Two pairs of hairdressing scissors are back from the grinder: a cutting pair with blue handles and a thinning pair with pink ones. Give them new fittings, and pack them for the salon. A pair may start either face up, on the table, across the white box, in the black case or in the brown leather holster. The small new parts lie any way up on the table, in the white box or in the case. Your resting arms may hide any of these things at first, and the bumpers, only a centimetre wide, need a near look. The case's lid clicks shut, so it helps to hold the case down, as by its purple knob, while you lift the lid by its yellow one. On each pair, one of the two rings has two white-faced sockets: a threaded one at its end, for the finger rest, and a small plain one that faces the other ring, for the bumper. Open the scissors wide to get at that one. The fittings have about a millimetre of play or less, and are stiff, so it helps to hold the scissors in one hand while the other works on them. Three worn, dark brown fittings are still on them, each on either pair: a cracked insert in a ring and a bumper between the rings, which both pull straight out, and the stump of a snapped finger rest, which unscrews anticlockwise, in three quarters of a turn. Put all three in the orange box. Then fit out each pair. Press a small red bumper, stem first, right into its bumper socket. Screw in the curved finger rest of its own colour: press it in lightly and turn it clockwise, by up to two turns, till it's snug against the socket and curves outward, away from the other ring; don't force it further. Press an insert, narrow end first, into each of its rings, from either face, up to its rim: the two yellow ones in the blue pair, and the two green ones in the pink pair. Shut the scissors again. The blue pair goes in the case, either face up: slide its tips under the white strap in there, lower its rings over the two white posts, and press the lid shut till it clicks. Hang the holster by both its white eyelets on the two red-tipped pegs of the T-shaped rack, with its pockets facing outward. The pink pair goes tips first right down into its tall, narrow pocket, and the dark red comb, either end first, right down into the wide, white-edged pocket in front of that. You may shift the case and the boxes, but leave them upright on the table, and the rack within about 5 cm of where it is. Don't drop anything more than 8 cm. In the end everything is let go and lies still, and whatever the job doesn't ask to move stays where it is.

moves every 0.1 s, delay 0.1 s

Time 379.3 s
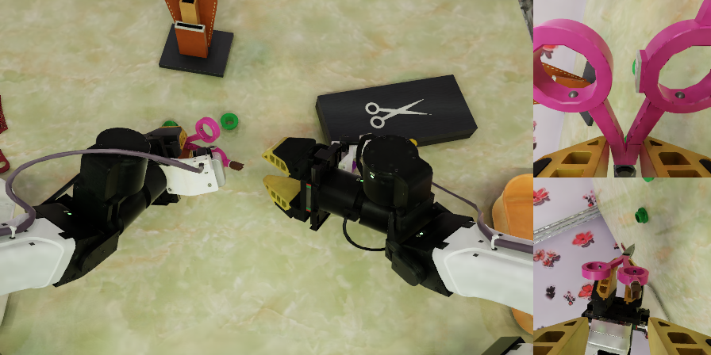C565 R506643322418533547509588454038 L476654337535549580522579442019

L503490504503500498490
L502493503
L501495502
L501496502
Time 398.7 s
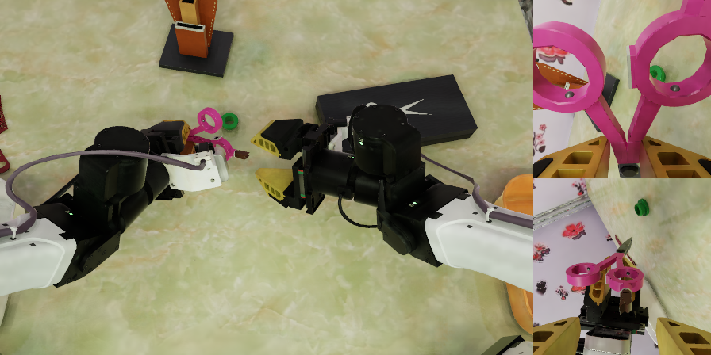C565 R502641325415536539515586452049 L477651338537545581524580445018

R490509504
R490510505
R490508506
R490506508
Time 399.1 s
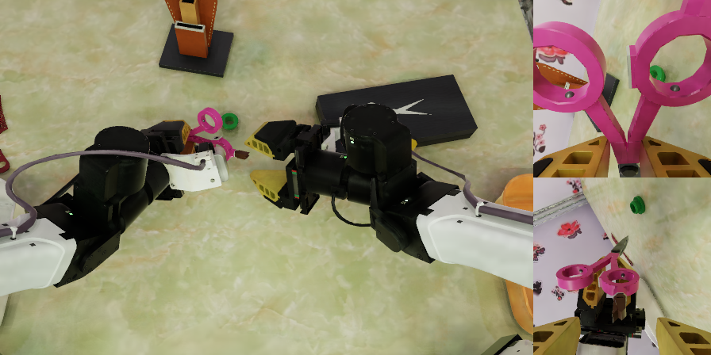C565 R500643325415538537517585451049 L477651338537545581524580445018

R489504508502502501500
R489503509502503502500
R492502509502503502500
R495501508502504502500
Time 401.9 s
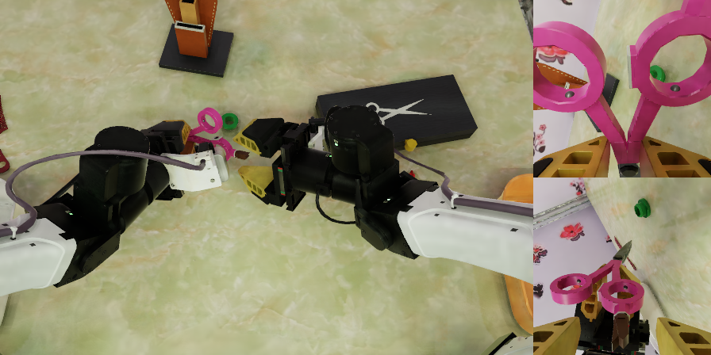C565 R496645327415536539515587452049 L477651338537545581524580445018

R501502499
hold
hold
hold
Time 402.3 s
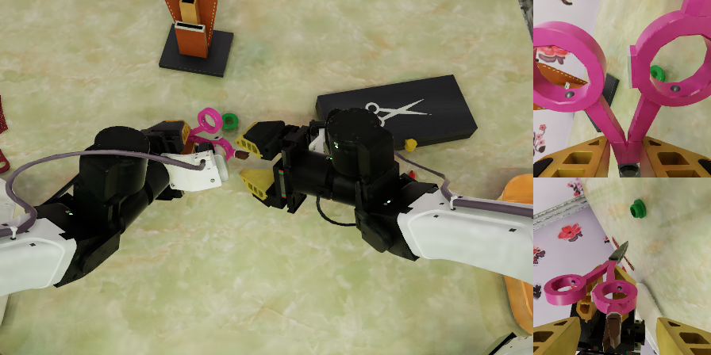C565 R497645327415537539515586452049 L477651338537545581524580445018

R500499500500499500460
R500499500500499500460
R500499500500499500469
R500501499500499500490
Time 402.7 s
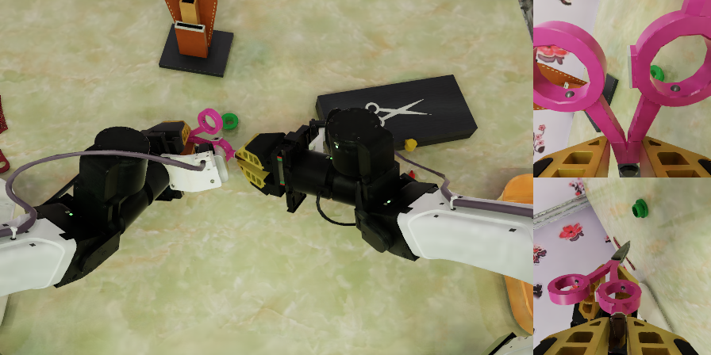C565 R497645327415536539515587452009 L477651338537545581523580445018

R500501499499499500492
R500501499500499500492
R500501499500500500492
hold
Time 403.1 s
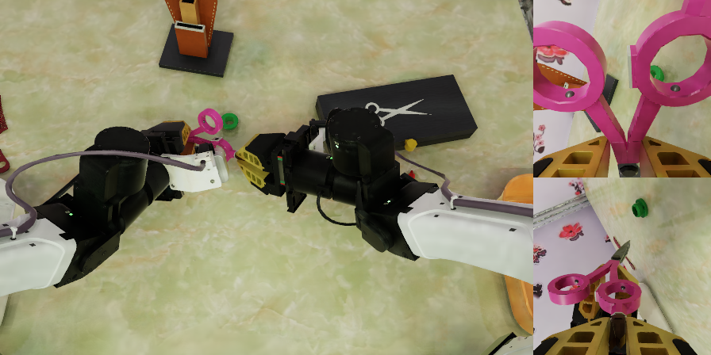C565 R497645327415536539515586452009 L477651338537545581523580445018

hold
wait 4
R500501500505498497492
R501501500511495494492
R501501500522491489492
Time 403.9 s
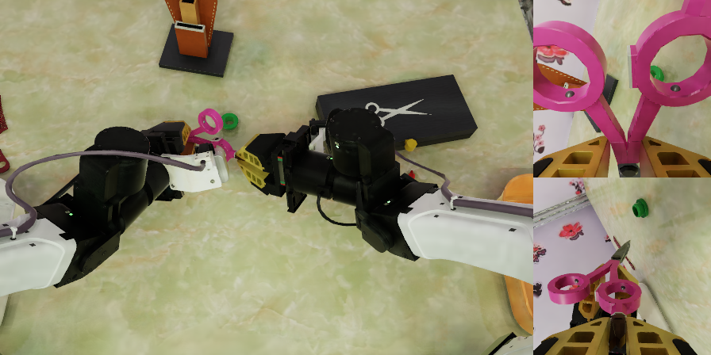C565 R497645327415536539516587454009 L478651338537545581523580445018

R500501500530488485492
R500501500536486482492
R501501500539484480492
R501501501541484480492
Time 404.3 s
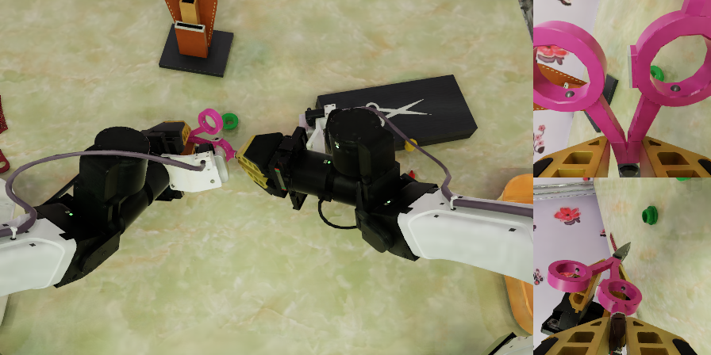C565 R497645327415536539531593482009 L478651338537545581523580445018

R501501501542484479492
R501500501542483479492
R501500501542483479492
R501500501542484479492
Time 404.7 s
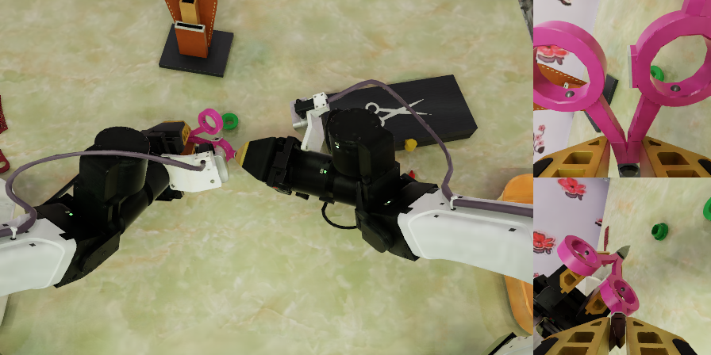C565 R497645326415535540547585525009 L478651338537545581523580445018

R501500502542484479492
R501499502542484479492
R501499502543484479492
R501499502543484479492
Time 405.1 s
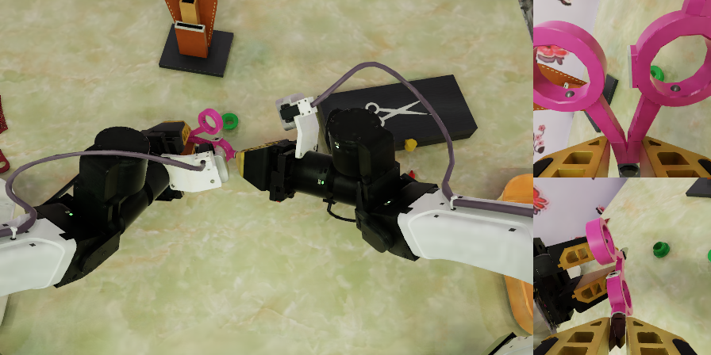C565 R497645326415535540553558562009 L478651338537545581523580445018

R501499502543484479492
R501498502543484479492
R501498502543484479492
R501498502542484479492
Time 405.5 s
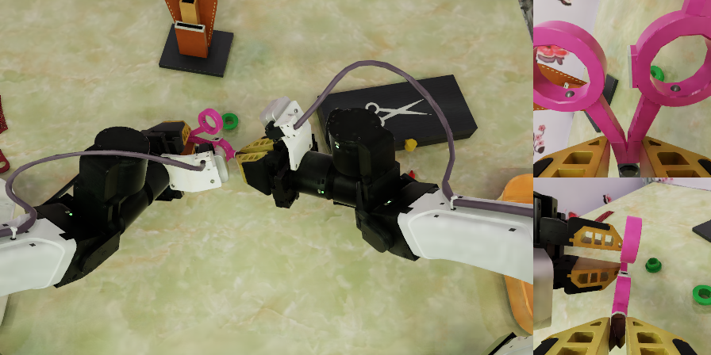C565 R497646326415534539545511588009 L478651338537545581523580445018

R501498502542484480492
R501497502542484480492
R501497502542484480492
R500497501543484480492
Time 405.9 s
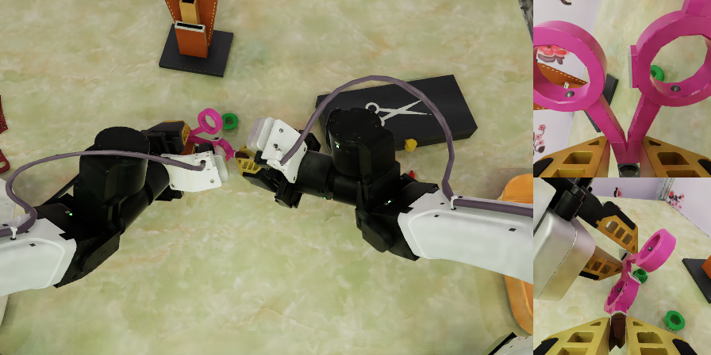C565 R497646327415534539528468590009 L477651338537545581523580445018

R500497501543484480492
R500497501543484480492
R501496501543484480492
R500496501543484480492
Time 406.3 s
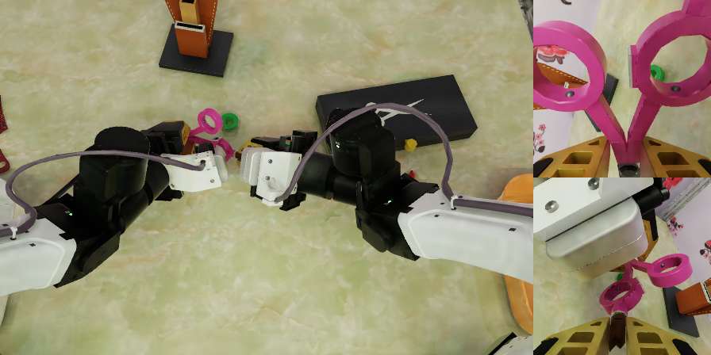C565 R497646327414534539508434575009 L477651338537545581523580445018

R500496501542484480492
R500496500542484480492
R501496501542484480492
R501496501536487483492
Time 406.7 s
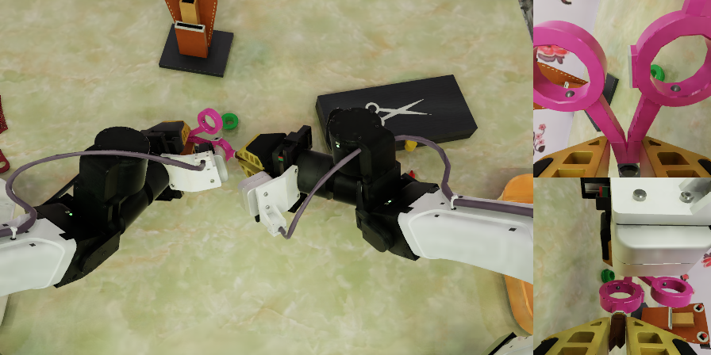C565 R497646327414534538483411542009 L477651338537545581523580445018

R501496501531489486492
R500496500520493491492
R500496500512496495492
R500496500506499498492
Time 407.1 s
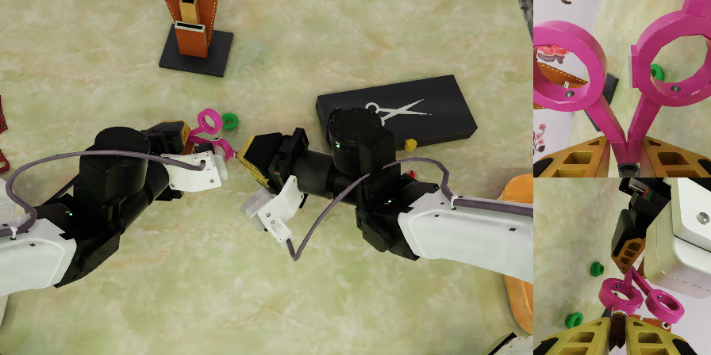C565 R497646327414534538468406513009 L477651338536545581523580445018

R501496501
R501496501
R501496501
R501496501
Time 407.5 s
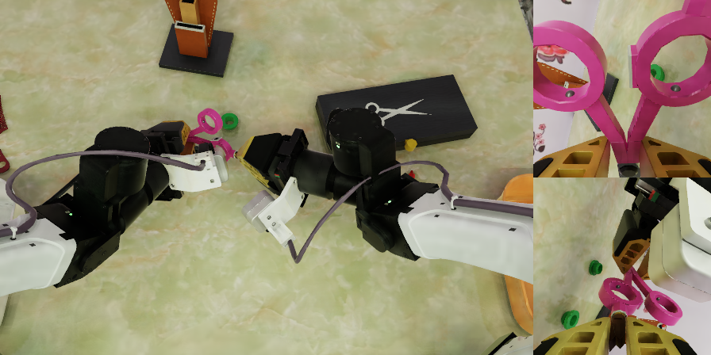C565 R497646327414534538467406509009 L477651338536545581523580445018

R501497501
R501497501
R501497500
R500497500
R500497500
R500497500
R500497500
R500497500
R499498500
hold
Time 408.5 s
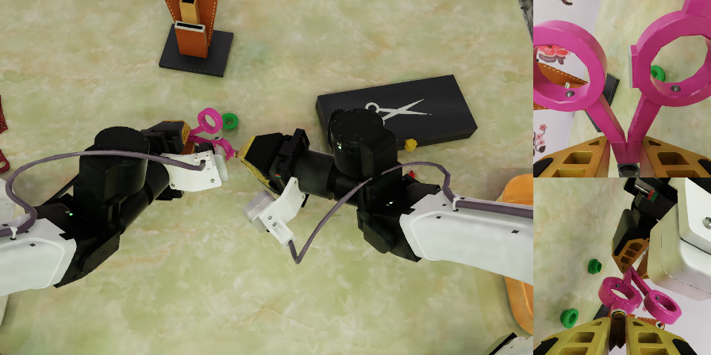C565 R497645327414534539467406509009 L477651338537545582524580445018

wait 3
R499499500499500500521
R499499500500500500521
R499499500500499500516
hold
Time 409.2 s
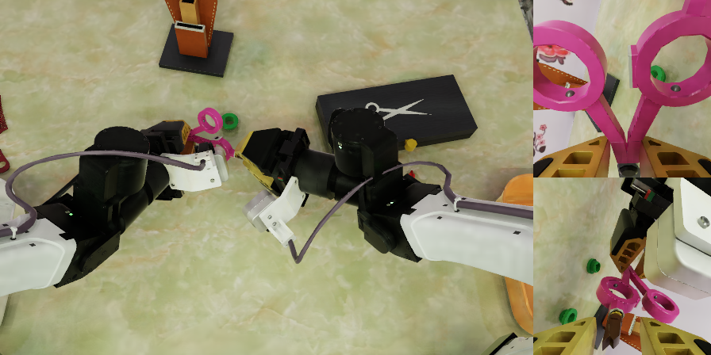C565 R497645327414533539467406509028 L477651338537545582524580445018

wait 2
R500501501494502502500
R500501501488505505500
R500501501477509510500
R500501501468512514500
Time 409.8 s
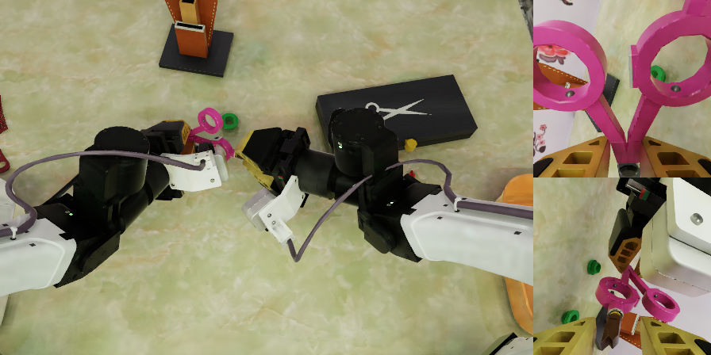C565 R497644327414533539470406515028 L477651338537545582524580445018

R499501500462514517500
R499501500459516519500
R499500500457516519500
R499500500456517520500
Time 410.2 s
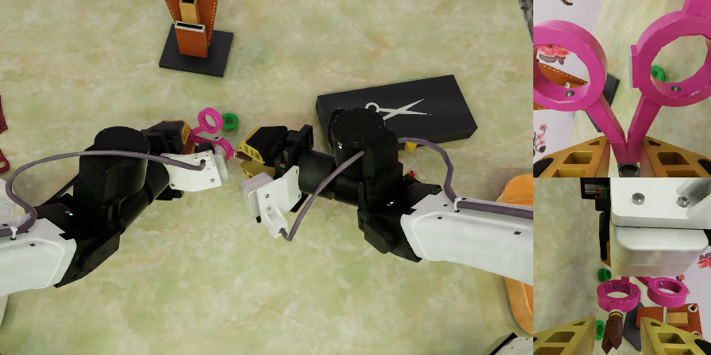C565 R497645327414533539492416553028 L477651338537545582524580445018

R499500501456517520500
R499499501456517520500
R499499501457517520500
R499498501457517520500
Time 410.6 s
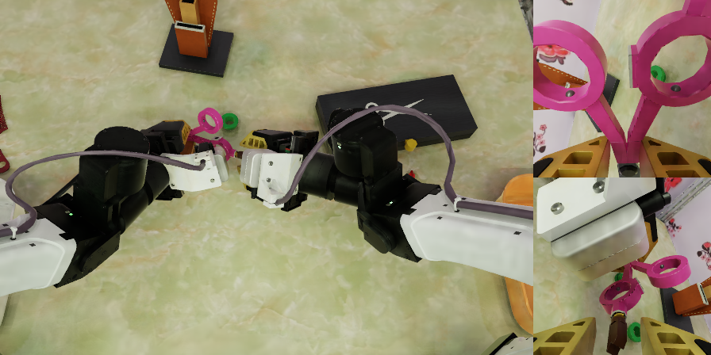C565 R497645326415534539513441580028 L477651338537545582524580445018

R499498501457517520500
R499498501457517520500
R499497502457517520500
R499497502457517521500
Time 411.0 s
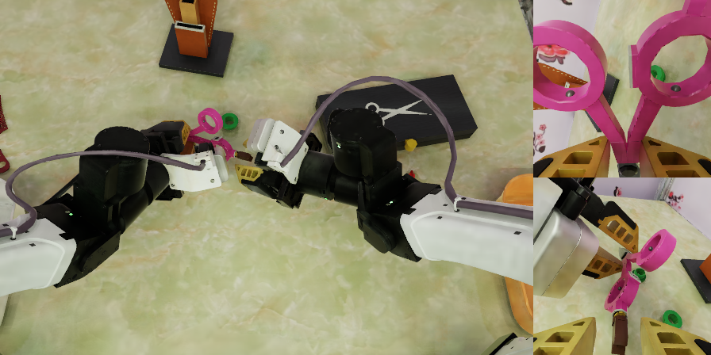C565 R497645326415535540535482592028 L477651338537545581523580445018

R499496502457517521500
R499497502457517521500
R499497502458517520500
R500497502458517520500
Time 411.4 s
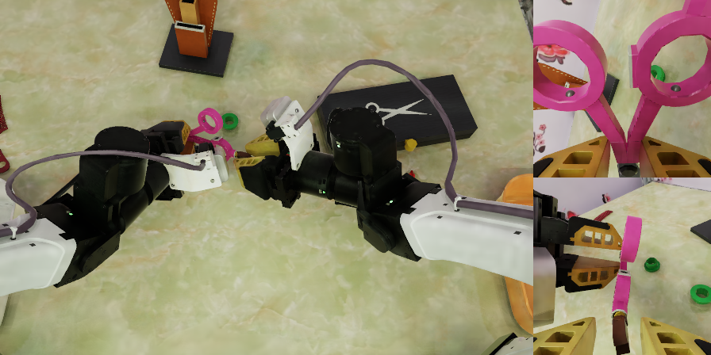C565 R497645326415535540550527582028 L477651338537545581523580445018

R500497503458517520500
R499496502458517521500
R499496503458517521500
R500496503458517521500
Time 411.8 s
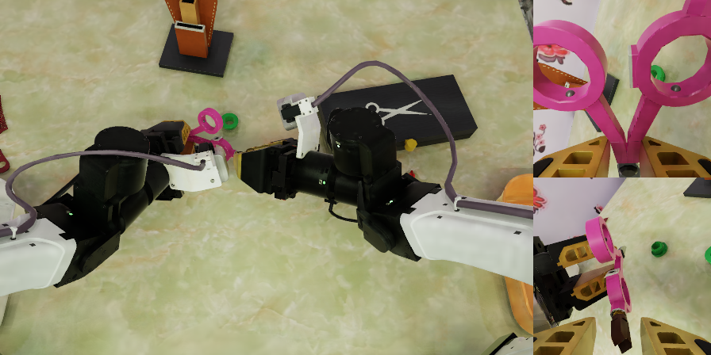C565 R497645326416536540553565554028 L477651338537545581523580445018

R500496503458517521500
R500496503458517521500
R500497503464514518500
R500497503470512515500
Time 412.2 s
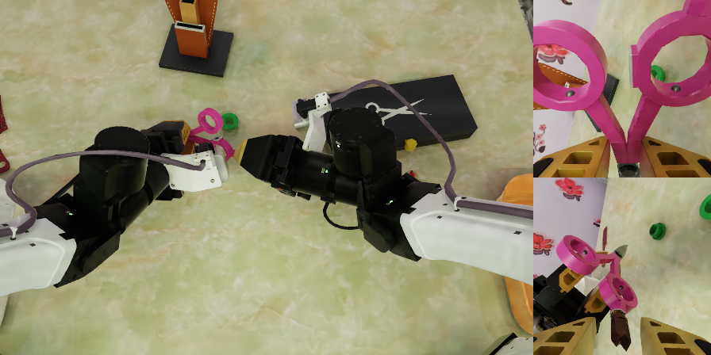C565 R497645326416536540544589513028 L477651338537545581523580445018

R500497503481508510500
R500497503489504506500
R500497504495502503500
R500497504
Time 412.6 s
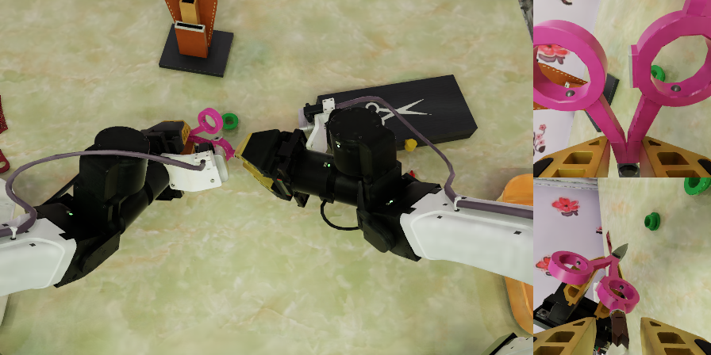C565 R497645326416537540536593490028 L477651338537545581523580445018

R500497503
R500498503
R500498502
hold
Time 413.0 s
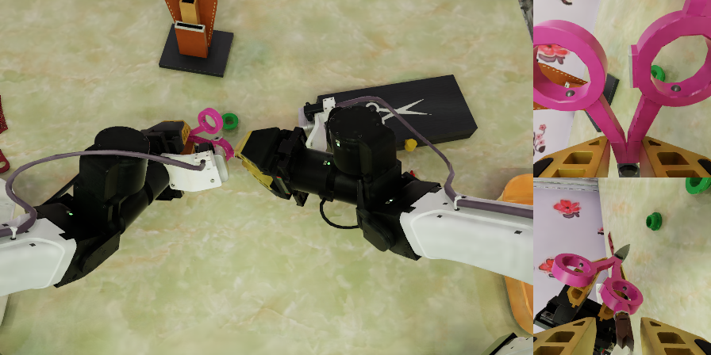C565 R497644327416536540535593489028 L477651338537545581523580445018

hold
hold
hold
hold
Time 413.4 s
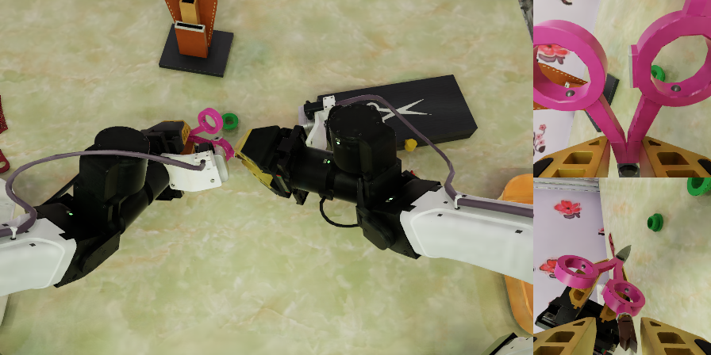C565 R497644327416536540535593489028 L477651338537545581523580445018

hold
hold
R500503499
R501505498
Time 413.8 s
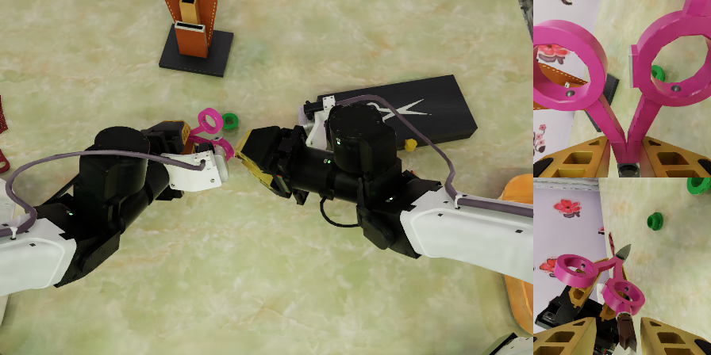C565 R497644327415536539535593489028 L477651338537545581523580445018

R501505498
R501505498
R501505498
R501505498
R501505498
R501505498
R501505498
R501504498
R500502499
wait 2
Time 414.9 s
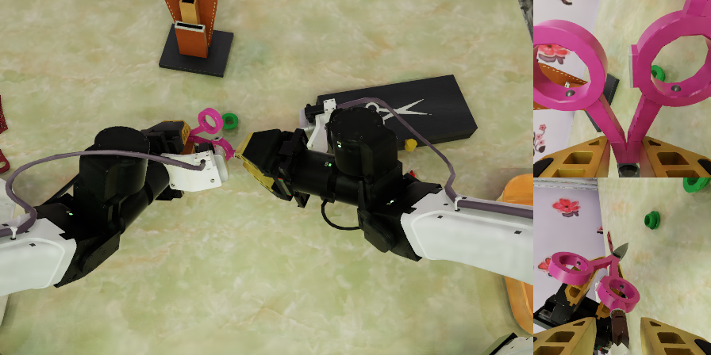C565 R497645326415536539535593489028 L477651338537545581523580445018

hold
hold
hold
R500501500500500500471
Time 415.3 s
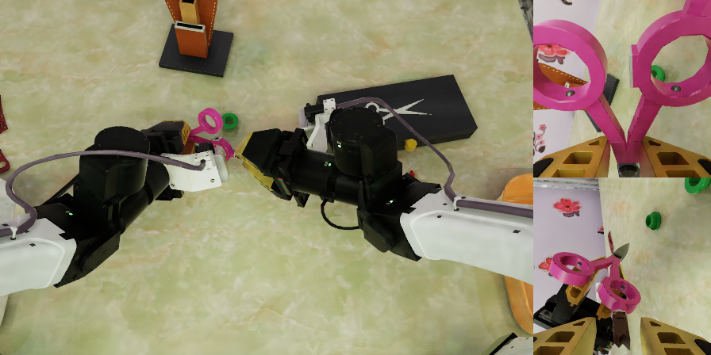C565 R497645327415536540535593490028 L477651338537545581523580445018

R500501500500500500471
R500501500500500500489
R501501500500500500492
R501501500500500500492
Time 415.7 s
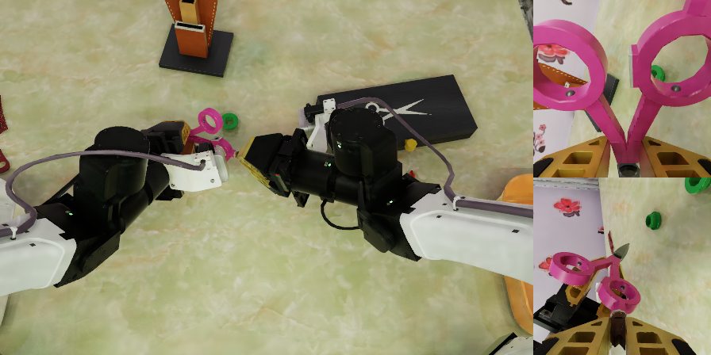C565 R497645327415536540535593490008 L477651338537545581523580445018

R500501500500500500492
hold
hold
hold
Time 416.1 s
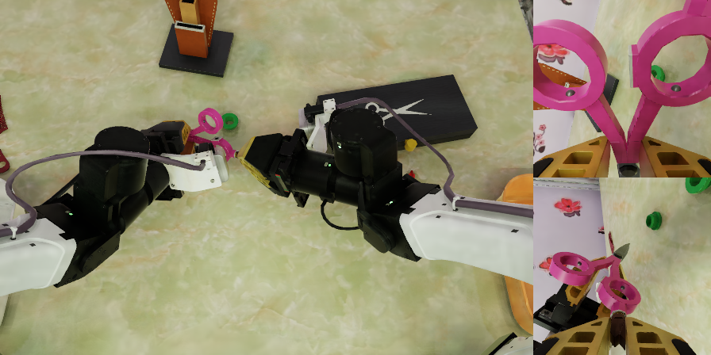C565 R497645327415535540534593490008 L477651338537545581523580445018

hold
R500500500505498497492
R501500500511496494492
R501500500522492489492
R501500500530489485492
R501500500536486483492
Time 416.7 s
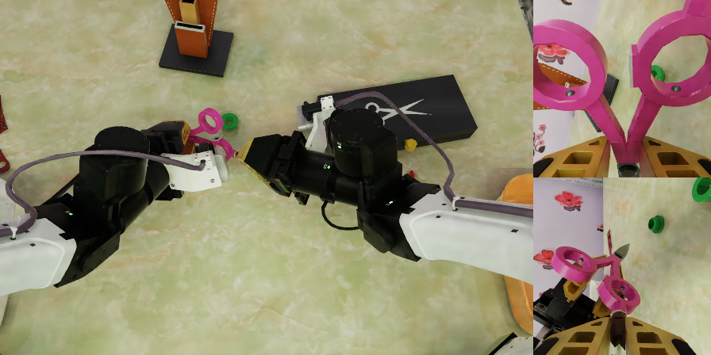C565 R497645327415535540540592504008 L477651338537545581523580445018

R501500500539486481492
R501499500540485481492
R501499500541485480492
R502499501542485480492
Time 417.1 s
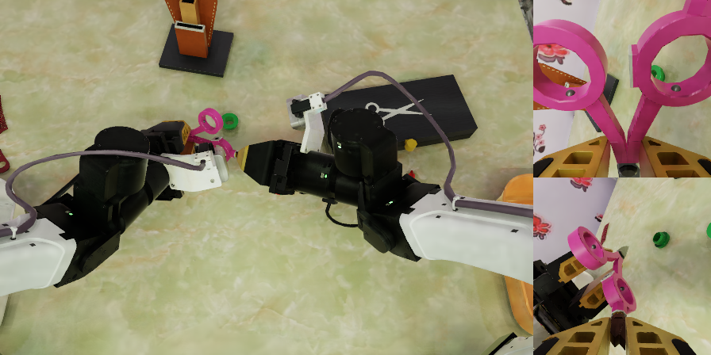C565 R497645326415535540551573546008 L477651338537545581523580445018

R501499501542485480492
R501499501542485480492
R501498501542485480492
R501498501543485480492
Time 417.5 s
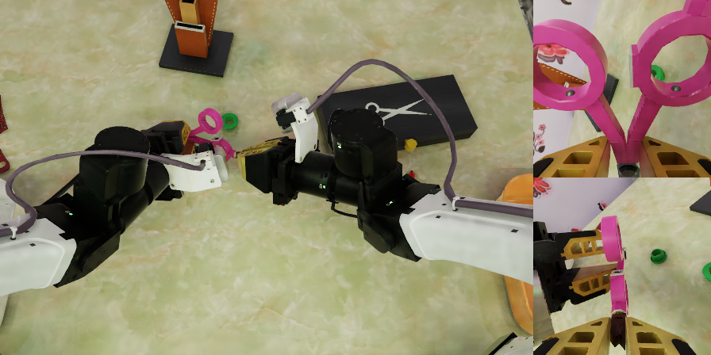C565 R497645326415534540552543574008 L477651338537545581523580445018

R501498501543485480492
R501498501543485480492
R501498501543485480492
R501498500543485480492
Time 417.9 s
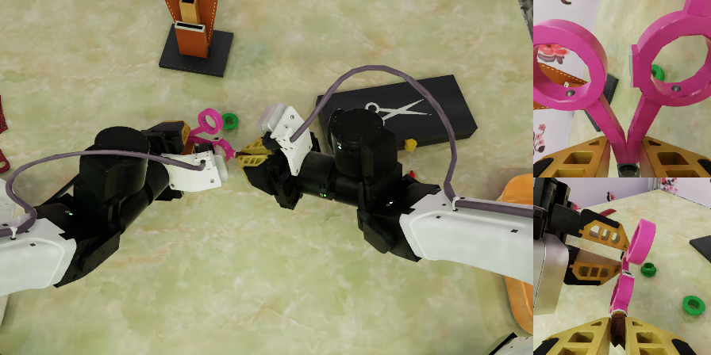C565 R497645326415534540542500591008 L477651338537545581523580445018

R501498500542485480492
R501498500542485481492
R501498500542485481492
R501497500542485481492
